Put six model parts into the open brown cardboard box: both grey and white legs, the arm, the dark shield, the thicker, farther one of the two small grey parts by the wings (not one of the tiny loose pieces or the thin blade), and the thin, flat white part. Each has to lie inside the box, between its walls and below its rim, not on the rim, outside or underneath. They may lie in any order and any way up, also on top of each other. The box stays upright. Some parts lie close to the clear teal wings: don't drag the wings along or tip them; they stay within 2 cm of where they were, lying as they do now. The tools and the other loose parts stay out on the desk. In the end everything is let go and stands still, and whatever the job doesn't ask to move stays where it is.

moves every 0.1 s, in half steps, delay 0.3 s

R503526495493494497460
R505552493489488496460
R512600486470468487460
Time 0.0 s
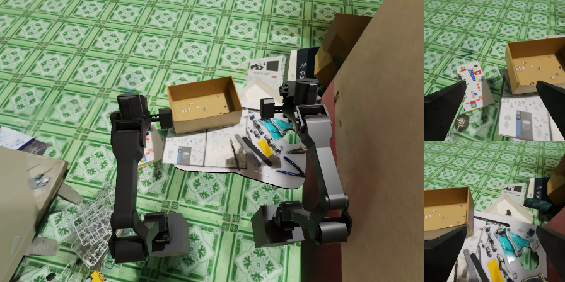C563 R558671376494561579600500508086 L443673365492563577600502509086

R517634479454454481481
R516648475446442478500
R516648475444440477500
R518642475450448480500
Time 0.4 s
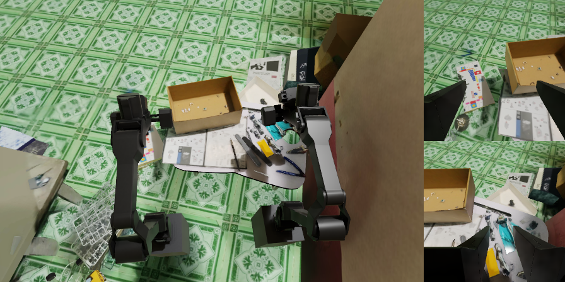C563 R560684374487572568597497523029 L443673365492563577600502509086

R519638477459456482500
R514602484478478491500
R511568490493492497500
R504530497
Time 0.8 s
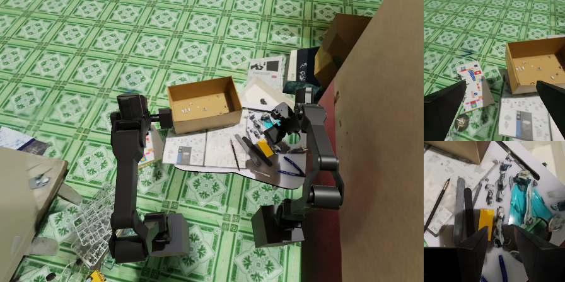C563 R564714369479593530581499559032 L443673365492563577600502509086

R502510500
hold
hold
hold
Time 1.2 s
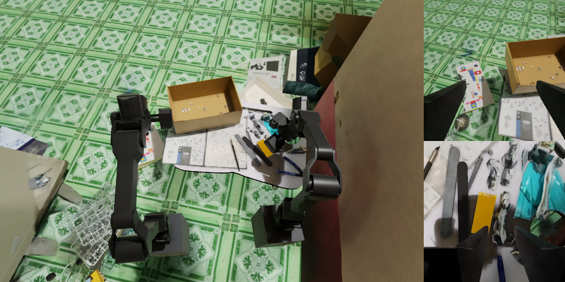C563 R565726367480595523577501564032 L443673365492563577600502509086

hold
R500518500
R502532500
R502556500500496500500
R502568502
R500562500
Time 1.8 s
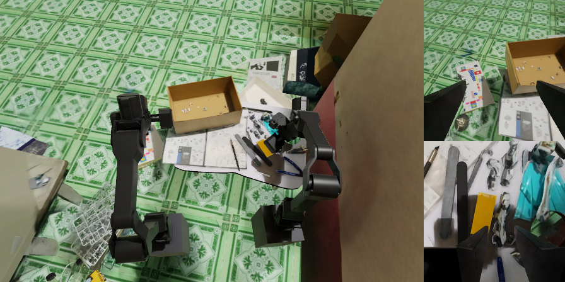C563 R565728367480595523577500564032 L443673365492563577600502509086

R500544500
R498530500
R500522500
R500510500
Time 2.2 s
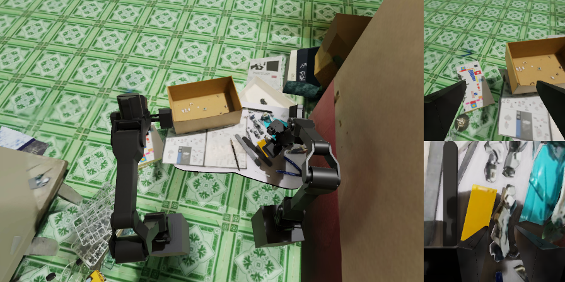C563 R566739367480595523576500565032 L443673365492563577600502509086

R500504498
hold
hold
R500500500500498500495
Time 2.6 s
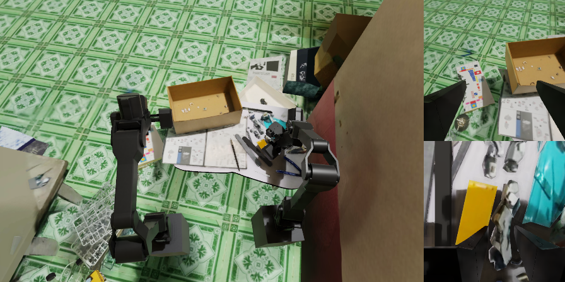C563 R566743367480595523576500565032 L443673365492563577600502509086

R498500500500498500495
R498500500500500500495
R500502500500500500495
R500500500500500500495
R500500500500500500495
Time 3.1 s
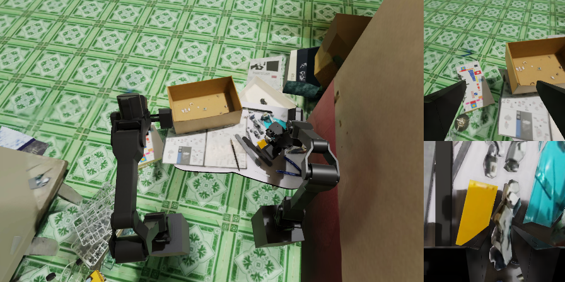C563 R566743367480595523576500566024 L443673365492563577600502509086

R500502500500500500495
R500500500500500500495
R500488500500500500508
R500476500
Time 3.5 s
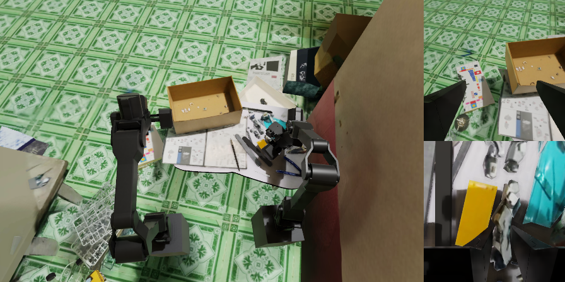C563 R566743367480595523576500566020 L443673365492563577600502509086

R500456500
R500444500
R500448500
R500460500
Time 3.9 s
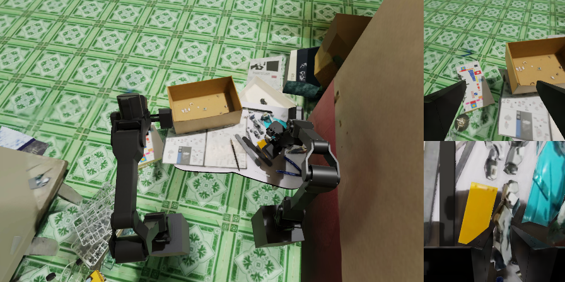C563 R566740367480595523576500566020 L443673365492563577600502509086

R500478502
R500494500
hold
hold
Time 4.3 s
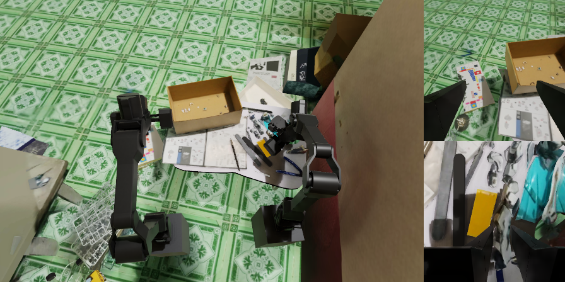C563 R566731367480595523576500566020 L443673365492563577600502509086

R492476503500500500505
R485454506
R451424522501506506500
R419412535500512510500
R394416549502516514500
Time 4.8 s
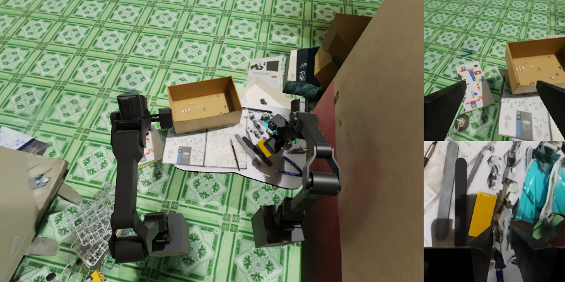C563 R565728367480595523575500566019 L443673365492563577600502509086

R387428552501516516500
R381440555501518518500
R377448556501520518500
R374462559501520518500
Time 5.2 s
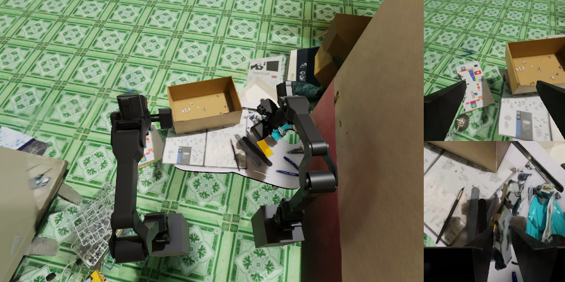C563 R548712375475594525580505559019 L443673365492563577600502509086

R372468561501520518500
R372482563501520518500
R373490565501518518500
R375512565501516516500
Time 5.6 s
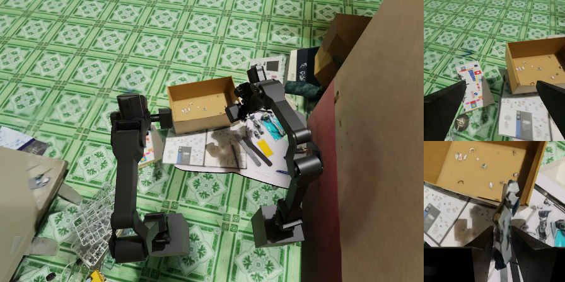C563 R523703387468590529586515549019 L443673365492563577600502509086

R375528565500514514500
R392562560500510510500
R406582556501508506500
R434608543
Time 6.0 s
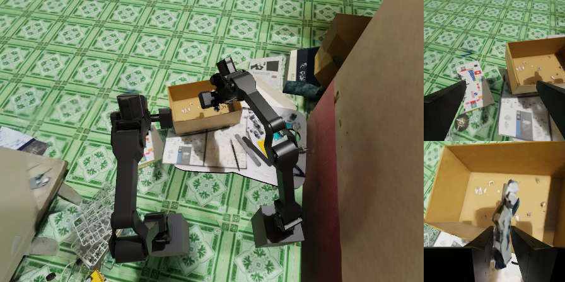C563 R497704400461586533589525538019 L443673365492563577600502509086

R455620534
R474604524
R481580519
R488550512
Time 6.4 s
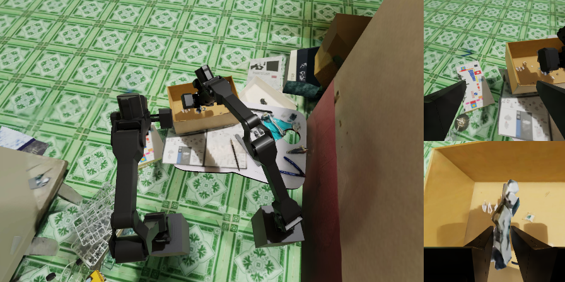C563 R480723409460585535590528534019 L443673365492563577600502509086

R491532509
R497518505500500500514
R501504504500500500511
R500498502500500500506
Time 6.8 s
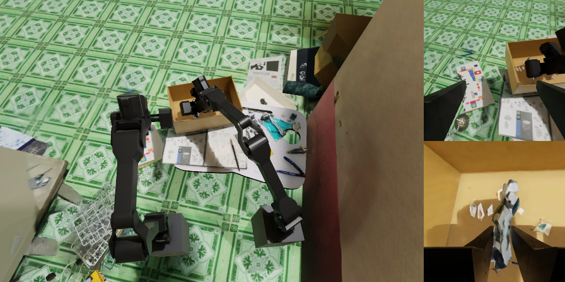C563 R477738412460585535590528534019 L443673365492563577600502509086

hold
hold
hold
hold
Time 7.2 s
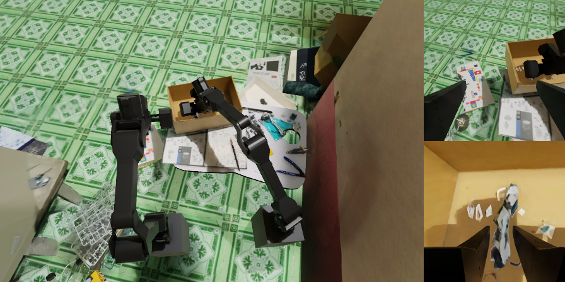C563 R476740412460585535590528534028 L443673365492563577600502509086

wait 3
R505478495
R513452492
R523416480
R532388475
R557384463499496496500
R580394457499496494500
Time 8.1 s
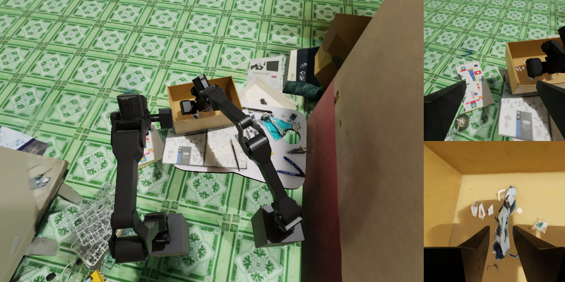C563 R478733411461585535590528533028 L443673365492563577600502509086

R605430449498492488500
R619454447497490482500
R629480443495486479500
R631496443494486477500
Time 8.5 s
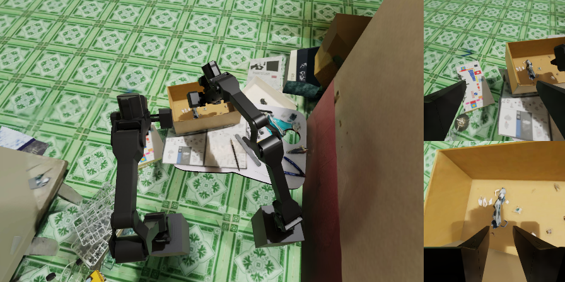C563 R491711404462586534590526535028 L443673365492563577600502509086

R631518445494486477500
R630530449496486476500
R624552450495488479500
R618564455495488481500
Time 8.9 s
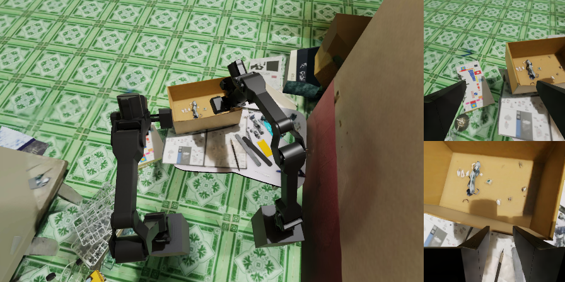C563 R516707393472592528589515543028 L443673365492563577600502509086

R597584462496490485500
R582596469498492486500
R546580483499496492500
R519558493
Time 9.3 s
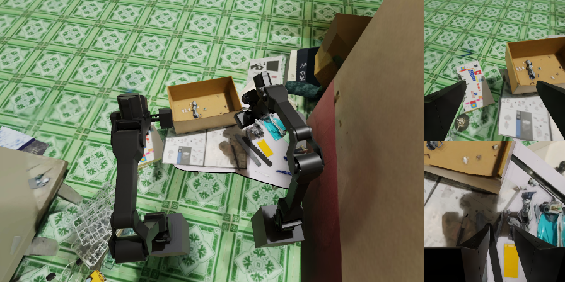C563 R541717383483596523586504550028 L443673365492563577600502509086

R502528500
R502510498
hold
hold
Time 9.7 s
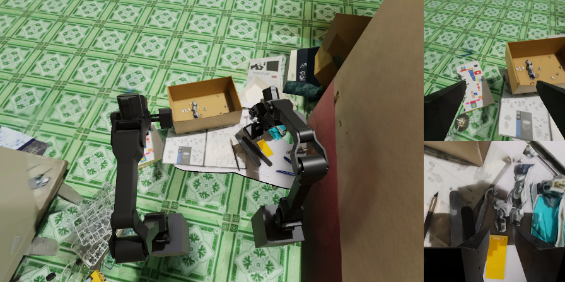C563 R549731380487597522585500553028 L443673365492563577600502509086

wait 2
R501520496
R507540491500504500500
R505550491500506500500
R501552496500506500500
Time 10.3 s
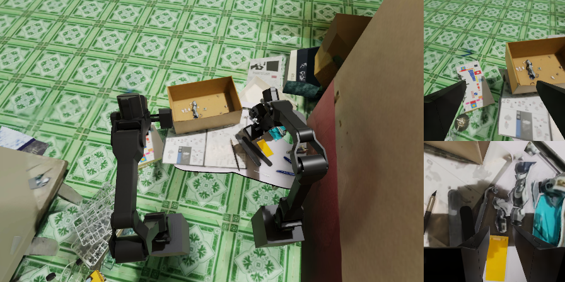C563 R549732380487597522585500552028 L443673365492563577600502509086

R500540500
R500530500
R502514498
R500504500
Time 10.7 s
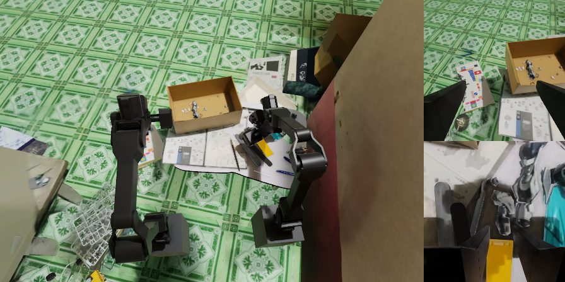C563 R550741378487597522587500550028 L443673365492563577600502509086

hold
hold
hold
hold
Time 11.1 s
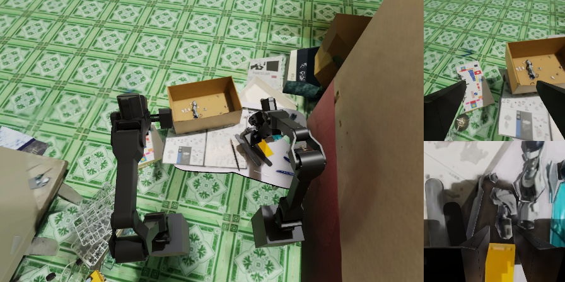C563 R550744378487597522587500549028 L443673365492563577600502509086

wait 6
R500500498500500500472
R500500500500500500472
R500500500500500500485
R500500500500500500487
R500500500500500500487
R500500502502500500487
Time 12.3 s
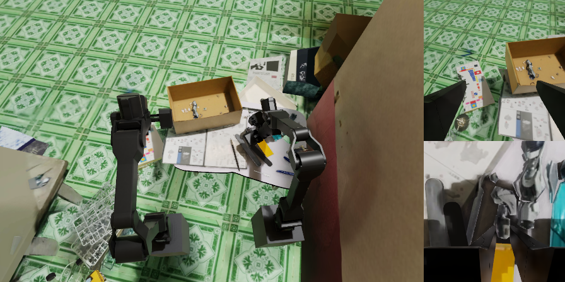C563 R550744378487597522587500549013 L443673365492563577600502509086

R500488500
R502476498
R500456500
R500444500
R500448500
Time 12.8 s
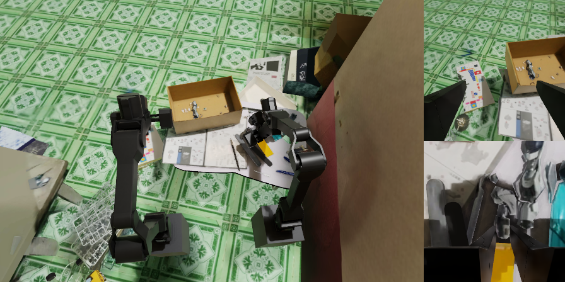C563 R550743378487597523587500549013 L443673365492563577600502509086

R500462500
R500480500
R500494500
hold
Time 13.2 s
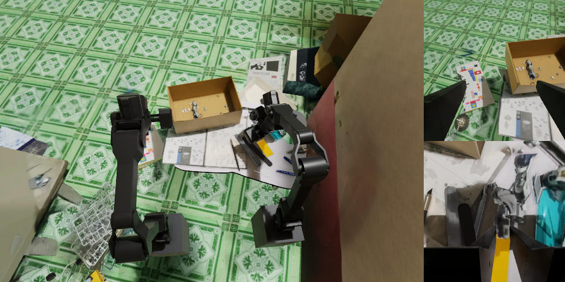C563 R550733378487596523587500549013 L443673365492563577600502509086

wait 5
R498478500
R498454502
R478418512503504506490
R460394518504508510490
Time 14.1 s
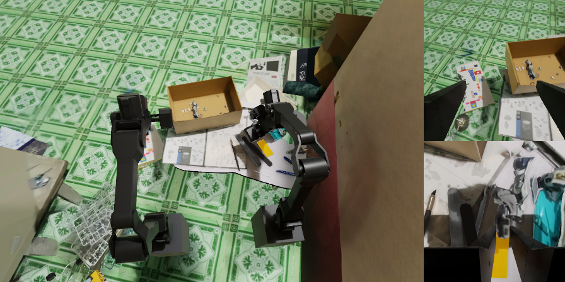C563 R550731378487596523587500550013 L443673365492563577600502509086

R430398533506510513490
R410416545506510515490
R391448556507512517490
R384468561507514517490
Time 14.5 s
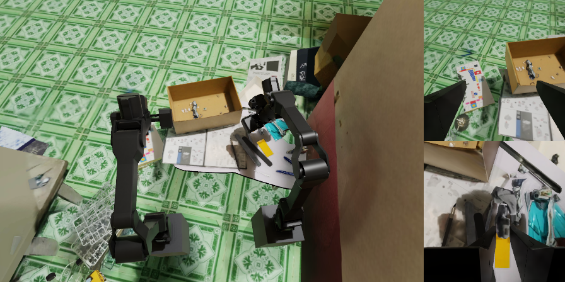C563 R544714382484595525588502547013 L443673365492563577600502509086

R381494564507514517490
R381506566509514517490
R387526565506512515490
R388542562506512513490
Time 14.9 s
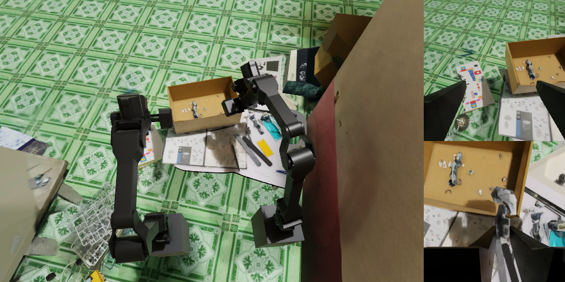C563 R522705393476592531591510539013 L443673365492563577600502509086

R402562560504510510490
R408574557503506508490
R433592547
R453604538
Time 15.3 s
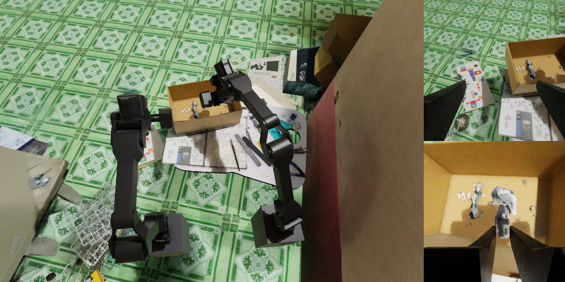C563 R500712406471588537593517532013 L443673365492563577600502509086

R474590526
R487568518
R491544509
R495532507
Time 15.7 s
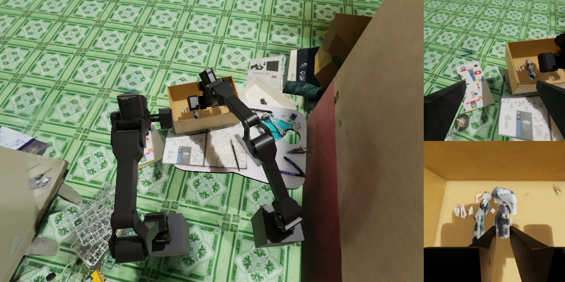C563 R488731414470587538593519530013 L443673365492563577600502509086

R497516505500500500515
R498506502502500500515
R500504500500500500514
R499504496
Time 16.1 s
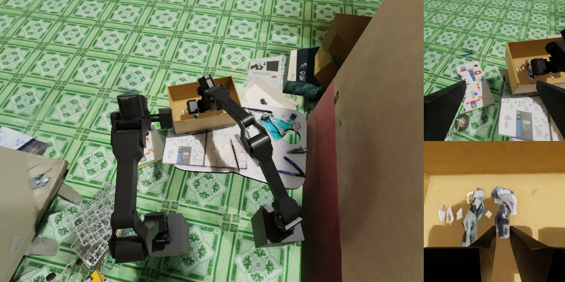C563 R486740417470587538593519530013 L443673365492563577600502509086

hold
hold
hold
hold
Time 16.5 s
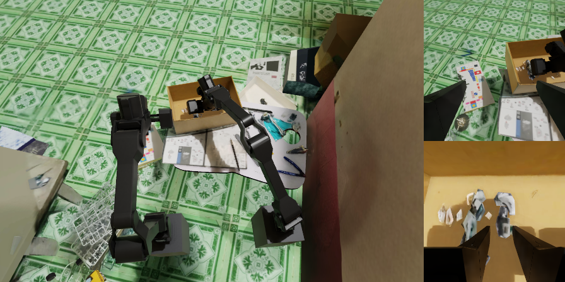C563 R486740417470587539593519530027 L443673365492563577600502509086

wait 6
R505480495
R509458493
R517416479
R524386470
R539380451502498500500
R551390437500496498500
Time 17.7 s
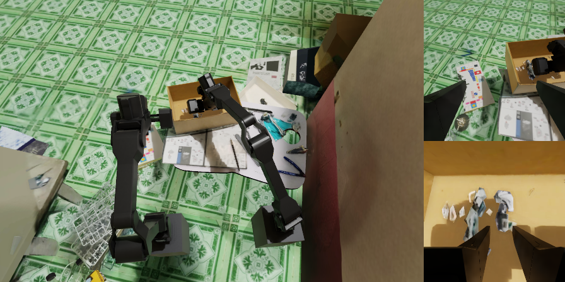C563 R488736415471588538594519530027 L443673365492563577600502509086

R566416419497486492500
R574434407496476486500
R581462398493466481500
R585482395491462479500
